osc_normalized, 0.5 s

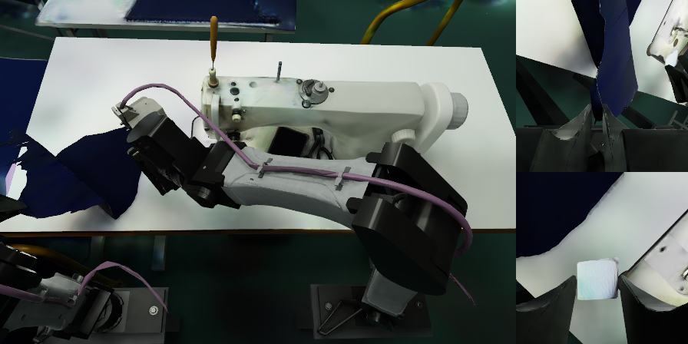R 256 151 105, 54 52 -66, 69 -72 0, 43. L 157 380 157, 57 -35 -74, 40 -68 62, 10. Camera -41 9 712, 43 -6 -90, -2 -100 5

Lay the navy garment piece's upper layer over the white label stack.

[0.038, 0.208, -0.091, 0.009, -0.014, 0.132, 1.00, -0.001, 0.002, 0.001, 0.001, -0.003, 0.008, 1.00]
